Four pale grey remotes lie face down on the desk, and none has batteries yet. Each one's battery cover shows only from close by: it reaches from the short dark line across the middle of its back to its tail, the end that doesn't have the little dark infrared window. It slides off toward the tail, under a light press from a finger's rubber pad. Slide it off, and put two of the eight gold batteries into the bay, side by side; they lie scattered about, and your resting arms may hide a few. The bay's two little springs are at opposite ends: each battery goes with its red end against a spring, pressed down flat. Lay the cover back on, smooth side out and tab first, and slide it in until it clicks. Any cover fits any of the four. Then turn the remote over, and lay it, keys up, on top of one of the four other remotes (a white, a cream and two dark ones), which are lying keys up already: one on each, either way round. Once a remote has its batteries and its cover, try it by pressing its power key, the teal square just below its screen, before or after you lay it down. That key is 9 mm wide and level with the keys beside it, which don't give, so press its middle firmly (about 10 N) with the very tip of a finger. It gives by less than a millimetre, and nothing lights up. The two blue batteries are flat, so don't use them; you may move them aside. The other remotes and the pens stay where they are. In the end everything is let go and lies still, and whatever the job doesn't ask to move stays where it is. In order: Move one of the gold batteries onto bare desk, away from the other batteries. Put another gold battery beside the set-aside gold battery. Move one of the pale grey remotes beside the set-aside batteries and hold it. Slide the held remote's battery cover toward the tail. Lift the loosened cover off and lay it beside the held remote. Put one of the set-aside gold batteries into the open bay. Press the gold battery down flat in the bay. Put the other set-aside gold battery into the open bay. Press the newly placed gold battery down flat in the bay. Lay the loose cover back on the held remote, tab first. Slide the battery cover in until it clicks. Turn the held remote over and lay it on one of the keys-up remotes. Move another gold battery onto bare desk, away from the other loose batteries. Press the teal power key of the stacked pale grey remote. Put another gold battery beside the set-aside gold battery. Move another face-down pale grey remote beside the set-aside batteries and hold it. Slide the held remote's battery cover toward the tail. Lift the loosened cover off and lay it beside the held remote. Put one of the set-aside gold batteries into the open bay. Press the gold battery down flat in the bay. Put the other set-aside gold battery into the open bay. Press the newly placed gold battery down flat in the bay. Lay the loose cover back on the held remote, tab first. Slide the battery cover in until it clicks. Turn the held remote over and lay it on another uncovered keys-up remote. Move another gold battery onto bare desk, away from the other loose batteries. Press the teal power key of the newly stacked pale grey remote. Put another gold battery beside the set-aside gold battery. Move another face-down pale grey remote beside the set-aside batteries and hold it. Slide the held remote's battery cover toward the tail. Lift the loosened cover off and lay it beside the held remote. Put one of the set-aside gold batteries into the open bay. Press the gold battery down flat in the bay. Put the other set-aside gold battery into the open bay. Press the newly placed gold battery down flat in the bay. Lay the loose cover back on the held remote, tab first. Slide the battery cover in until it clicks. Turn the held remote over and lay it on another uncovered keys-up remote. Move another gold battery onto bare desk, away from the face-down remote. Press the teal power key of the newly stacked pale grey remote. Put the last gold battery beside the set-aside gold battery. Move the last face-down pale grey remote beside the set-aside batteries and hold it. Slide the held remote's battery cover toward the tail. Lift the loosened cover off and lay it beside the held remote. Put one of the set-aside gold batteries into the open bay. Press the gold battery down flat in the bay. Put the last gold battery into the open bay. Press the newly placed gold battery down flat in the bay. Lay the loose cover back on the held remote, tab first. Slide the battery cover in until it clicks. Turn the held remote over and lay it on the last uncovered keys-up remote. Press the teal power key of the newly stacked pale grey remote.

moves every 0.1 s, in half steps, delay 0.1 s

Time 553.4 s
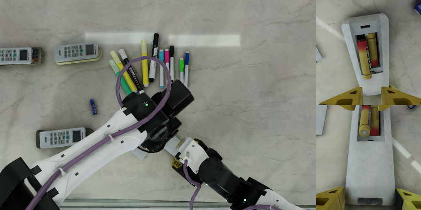C579 R514710261442567547563500577044 L502699270517598492575492566016

L526462495535628445500
L529472486526636440500
L534482481518640435500
L533476485515634438500
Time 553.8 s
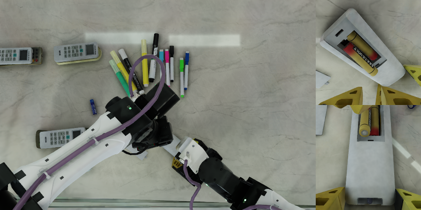C579 R514710261442567547563500577044 L501699268530594487595472515016

L528474487511628446500
L519492485506604461500
L507506478504586474500
L506508482506558484500
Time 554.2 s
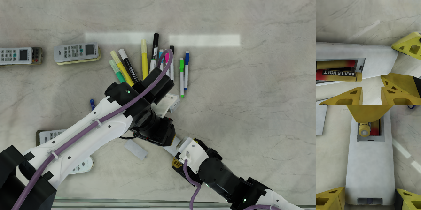C579 R514710261442567547563500577044 L504700268538588471581453464016

L515504496511536487500
L522490505511522487500
L522484507509514487500
L521484509507510488500
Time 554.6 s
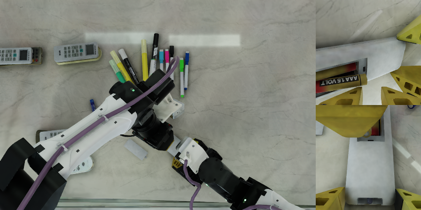C579 R514710261442567547563500577044 L503703266535588467572452450016

L521484509506508490500
L521484509506506490500
L520484507506506490500
L517486508504504491500
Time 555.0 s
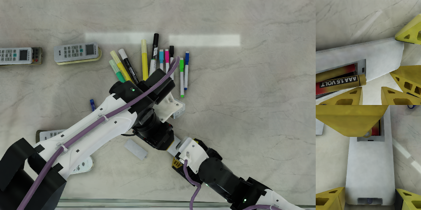C579 R514710261442567547563500577044 L503703267536588467571452448016

L514488505502502493500
L511490501500502494500
L508494500
L504496499
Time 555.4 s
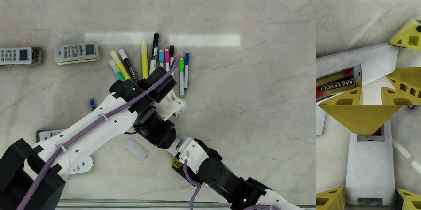C579 R514710261442567547563500577044 L504701268537587468569451446016

hold
hold
hold
hold
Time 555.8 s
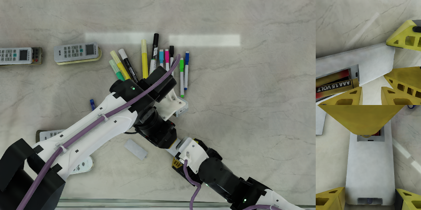C579 R514710261442567547563500577044 L505701268538587468568450446016

L500504500501500502484
L499508498502500501484
L499518498503502505500
L499526496504502507500
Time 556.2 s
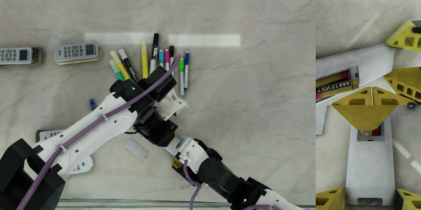C579 R514710261442567547563500577044 L505701268539587468567450446000

L494538493507502511500
L487548497510502514500
L475556498511500520500
L465564499510500524500
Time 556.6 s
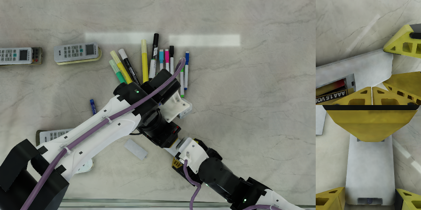C579 R514710261442567547563500577044 L507703268538587470566451443000

L454560506511498526500
L447556510513498526500
L434556517514498529500
L424556524517498533500
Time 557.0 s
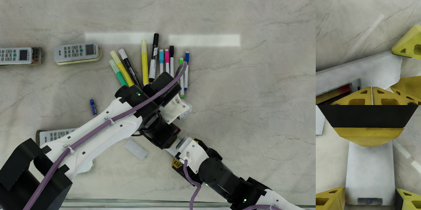C579 R514710261442567547563500577044 L507705268537589471567454442000

L418558527517498535500
L409560532518496537500
L409560532516496539500
L411560531516494539500
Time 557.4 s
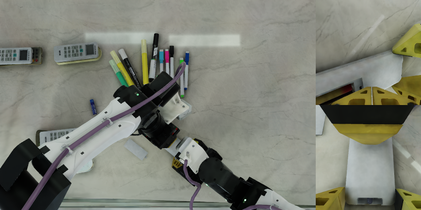C579 R514710261442567547563500577044 L505706269536590474566456439000

L426552519511496534500
L437546510508496529500
L438546510508496529500
L438546510508496531500
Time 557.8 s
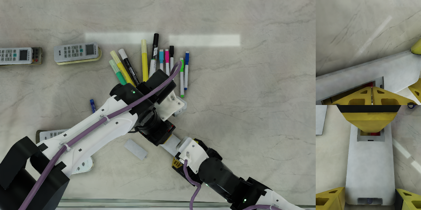C579 R514710261442567547563500577044 L503707271534591476567459438000

L438546510508496531500
L438546510508496531500
L438546510508496529500
L438546510508496529500
L446538506505496528500
L453532504502496524500
L467516498495496520500
L480500493489496515500
L480482493489496513500
L480462493488496511500
L475458492490496509500
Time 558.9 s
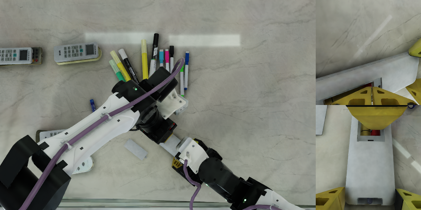C579 R514710261442567547563500577044 L503706272533591476568459439000

L473460492494496508500
L470472489494496508500
L472478489496498507500
L477478491497498505500
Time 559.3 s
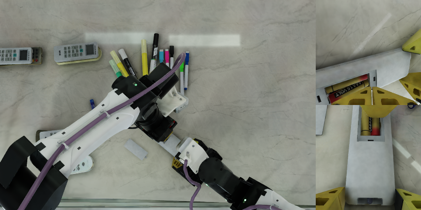C579 R514710261442567547563500577044 L503702272532591474569459440000

L480478495
L480478495
L480476495
L483478496
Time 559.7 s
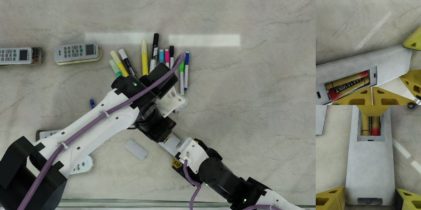C579 R514710261442567547563500577044 L502702271531591473569459440000

L489486497
L493496498
L496502499
L496504501
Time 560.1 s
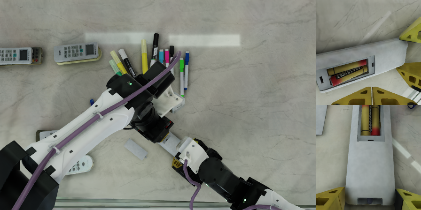C579 R514710261442567547563500577044 L501699271531591473570459441000

L499504502
L499504502
L499504502
L499504502
L499504502
L499504502
L499504502
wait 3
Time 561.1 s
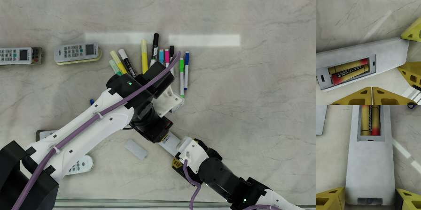C579 R514710261442567547563500577044 L500699271530591473570459441000

L497506505
L492508508
L484514517
L477522523498498501500
L477532523
L482544517498498501500
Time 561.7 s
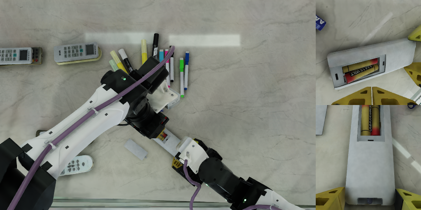C579 R514710261442567547563500577044 L497699274531591474570460442000

L489556507
L496566499
L498568494
L498564492
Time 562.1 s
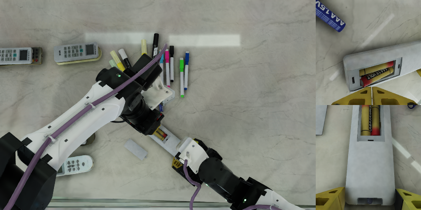C579 R514710261442567547563500577044 L495703276531591475571460442000

L498554494
L499546496
L500542494
L498542492
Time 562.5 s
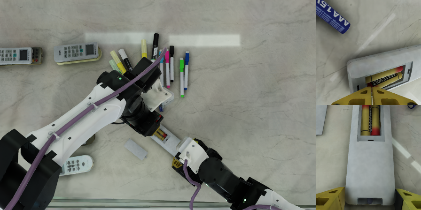C579 R514710261442567547563500577044 L495706276532591475571460442000

L498538494
L498534494
L498534492
L498534492
L498534492495502503500
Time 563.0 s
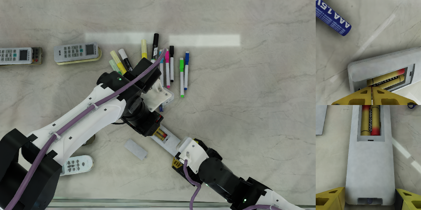C579 R514710261442567547563500577044 L495707276532591475570459442000

L496532493495500505500
L494532493495500505500
L494542493495500505500
L494550493495500505500
L492558492496500507500
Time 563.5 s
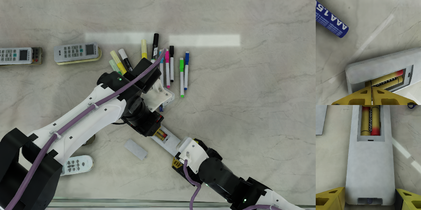C579 R514710261442567547563500577044 L496707276533591475570458442000

L492566492498502507500
L492564492498502507500
L490564492498502509500
L488564495499502513500
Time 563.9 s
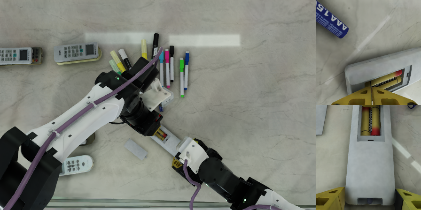C579 R514710261442567547563500577044 L496707276536589473570455444000

L488564495501502512500
L488564495501502512500
L488564495501502512500
L488564495501502512500
L488564495502502514500
L484546488498502515500
L478530481494504518500
L481498482494504518500
L482464486494504518500
L488450495498502515500
L499438502502502508500
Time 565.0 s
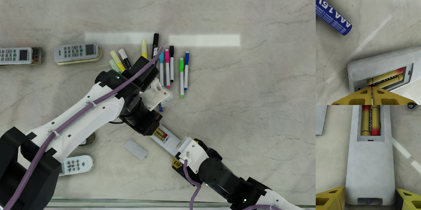C579 R514710261442567547563500577044 L495706276533590474571457444000

L502452499
L502462493
L501468489
L502468491
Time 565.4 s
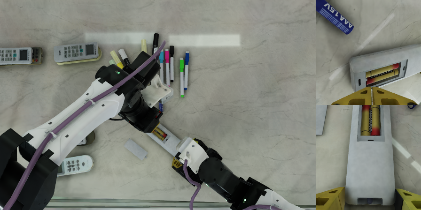C579 R514710261442567547563500577044 L495703277531591474572459443000

L504468493
L504468493
L505470495
L503476495
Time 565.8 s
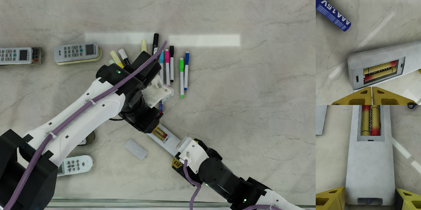C579 R514710261442567547563500577044 L495702277531591473572460443000

L501482498
L500492500
hold
hold
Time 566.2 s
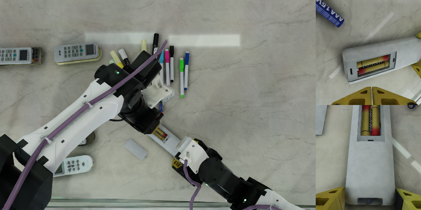C579 R514710261442567547563500577044 L495699276531591474571460442000

hold
L496502499504510501540
L491502498509522502540
L478502493519550501525
L468502488527572501500
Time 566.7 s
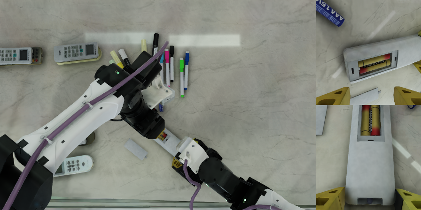C579 R514710261442567547563500577044 L494699276529592474568461438040

L462500481535598493500
L456502472538616488500
L448512466539626484500
L447520470540632479500
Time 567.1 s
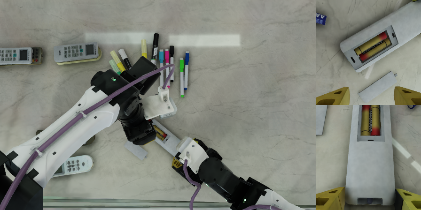C579 R514710261442567547563500577044 L489697273522595479533472410040

L452524475536630472500
L459524484532628465500
L469526492526610466500
L476528496521592468500
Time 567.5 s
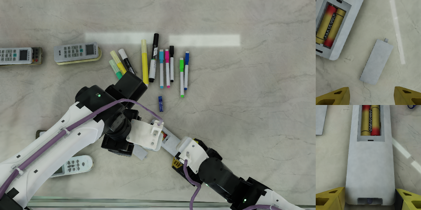C579 R514710261442567547563500577044 L481698267520596480472486405040

L491528496513566472500
L501528496507544478500
L505524497504526483500
L507522496500514485500
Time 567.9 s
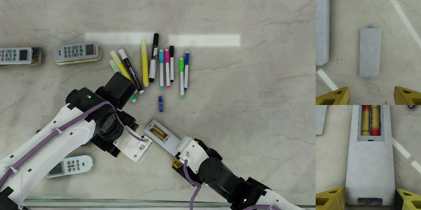C579 R514710261442567547563500577044 L478701267522595480442496418040

L505520497497506488500
L505518497497502490500
L503516495496500491500
L503516495496500493500
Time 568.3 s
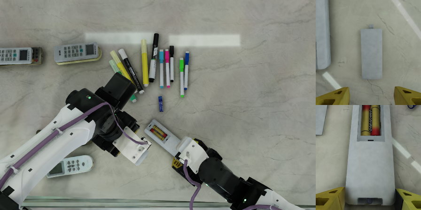C579 R514710261442567547563500577044 L478701267523595481439499421040

L502516493494500493500
L502516493494500493500
L502514493494500493500
L503510497
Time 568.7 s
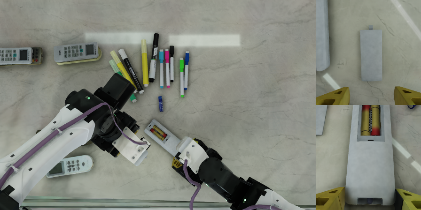C579 R514710261442567547563500577044 L479702267525595480439499421040

L503508497
L501506498
L499506498
L497506497
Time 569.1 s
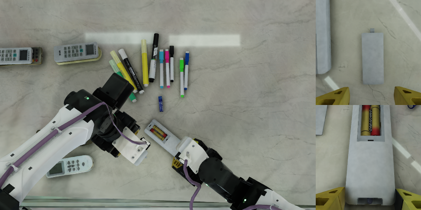C579 R514710261442567547563500577044 L479702267527594479439500421040

L497506497
L498504499
L498504499
hold
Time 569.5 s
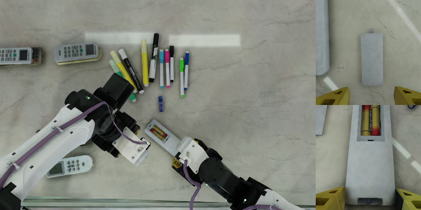C579 R514710261442567547563500577044 L479703266527594478439499421040

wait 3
L498504501503500503500
L496510501506500507500
L499520502509498510500
L502526508514498513500
